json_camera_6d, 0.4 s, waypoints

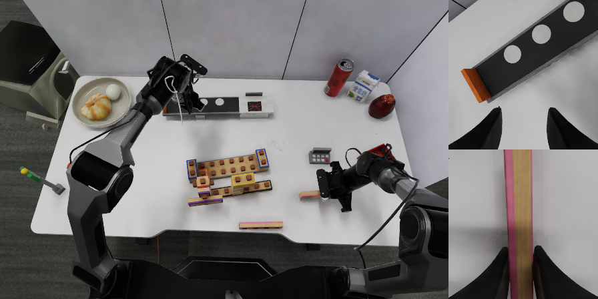R 313 132 842, -17 43 89, -7 -90 42, 15. L -119 -148 818, -3 7 100, 83 56 -1, 34. Camera 859, -1 -42 -91
{"right": {"position": [0.313, 0.132, 0.842], "rotation": [-0.983, -0.010, -0.184, -0.069, -0.905, 0.420], "gripper": 0.015}, "left": {"position": [-0.119, -0.148, 0.818], "rotation": [0.559, -0.826, 0.075, 0.828, 0.560, -0.010], "gripper": 0.034}}

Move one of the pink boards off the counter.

{"right": {"position": [0.313, 0.131, 0.842], "rotation": [-0.983, -0.009, -0.183, -0.069, -0.907, 0.416], "gripper": 0.000}, "left": {"position": [-0.191, -0.184, 0.886], "rotation": [0.054, -0.998, 0.041, 0.998, 0.053, -0.015], "gripper": 0.033}}
